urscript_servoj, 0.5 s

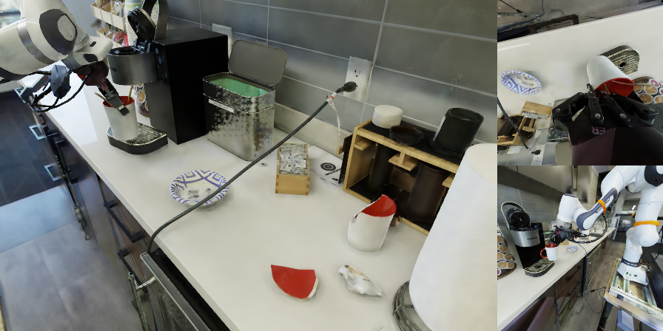R joints 20 1 14 -132 -31 151 66, 511 316 172, 41 1 -91, 13 99 7, 8. Camera 246 -586 547, 53 65 -54, 78 -62 1
servoj([0.3494, 0.0166, 0.2420, -2.2959, -0.5363, 2.6386, 1.1579])
rq_move(232)

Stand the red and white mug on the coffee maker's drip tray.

servoj([0.3546, 0.1986, 0.2079, -2.1277, -0.5903, 2.6529, 1.1681])
rq_move(255)
